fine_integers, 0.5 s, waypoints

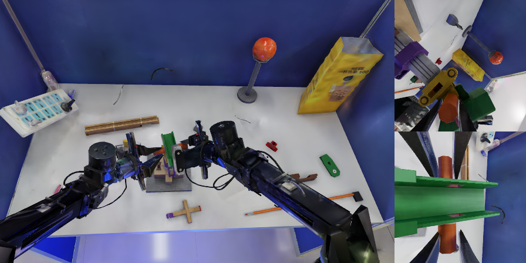R 386 -33 165, 50 61 -61, 68 14 72, 19. L 368 42 164, 56 -75 -33, 67 18 73, 16. Camera -2 9 853, 54 -10 -84, -6 -99 8
38650,-3313,16491,14708,22952,13399,1941,36818,4214,16439,15019,11841,-332,1637

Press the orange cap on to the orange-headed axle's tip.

38423,-2900,16621,14553,23101,13635,796,36811,4209,16433,15024,11838,-343,236
